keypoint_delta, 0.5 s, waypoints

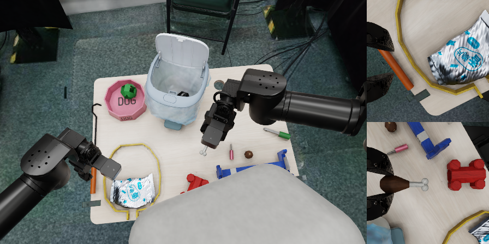R 100 802 212, -10 98 -17, -90 -2 43, 32. L -321 854 95, -12 97 -19, -48 -23 -85, 40. Camera 914, 0 95 31, 100 0 0

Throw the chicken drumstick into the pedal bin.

R512437521427489495492490478 L500502520542482455506500472
